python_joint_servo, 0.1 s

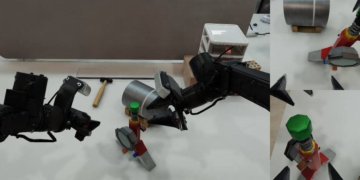R joints 16 112 93 -46 -57 -64, 382 -43 173, -1 87 -50, 100 3 2, 49. L joints -17 78 57 -17 21 10, 358 123 176, 57 -57 -60, -64 -76 11, 55. Camera -43 1 606, 77 0 -63, 0 -100 0
right.servo_j([0.287, 1.951, 1.627, -0.803, -0.996, -1.114])
right.gripper.move(0.049)
left.servo_j([-0.305, 1.369, 0.987, -0.290, 0.367, 0.179])
left.gripper.move(0.055)

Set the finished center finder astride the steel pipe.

right.gripper.move(0.048)
left.servo_j([-0.297, 1.376, 0.979, -0.288, 0.380, 0.335])
